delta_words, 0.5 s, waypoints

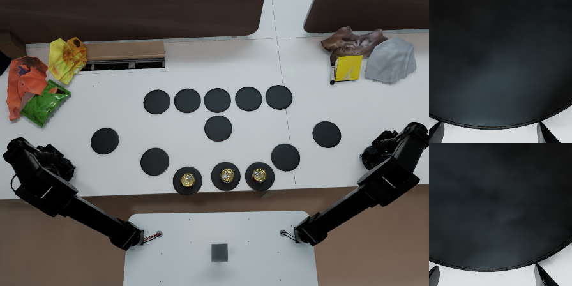R 584 1084 309, -15 97 18, -73 1 -68, 68. L -592 1084 264, 15 97 18, -76 0 65, 69. Camera 1098, -1 95 30, 100 1 0

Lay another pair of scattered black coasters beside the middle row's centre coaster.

R right 59 down 2 near 61 tipnear 1 ccw 11 tipright 1 close 1 L left 54 down 1 near 61 tipnear 1 cw 10 tipleft 1 close 1
